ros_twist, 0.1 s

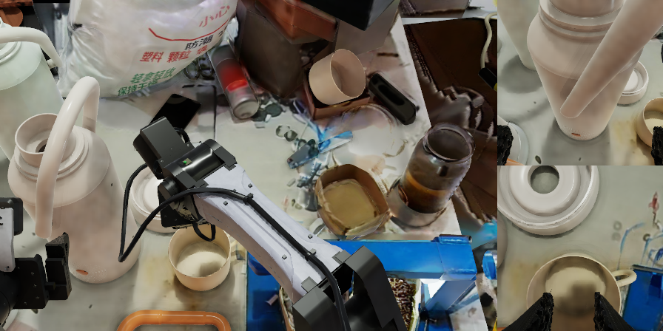R 323 43 157, 36 8 -93, 17 -98 -2, 30. L 190 236 307, 85 2 -53, 2 -100 -1, 94. Camera -95 -45 886, 57 0 -82, 0 -100 0

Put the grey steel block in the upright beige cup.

right_twist: {linear: {x: 0.032, y: -0.100, z: -0.009}, angular: {x: 0.01, y: 0.04, z: -0.45}}
right_gripper: {position: 0.030}
left_twist: {linear: {x: 0.000, y: 0.000, z: 0.000}, angular: {x: 0.00, y: 0.00, z: 0.00}}
left_gripper: {position: 0.094}
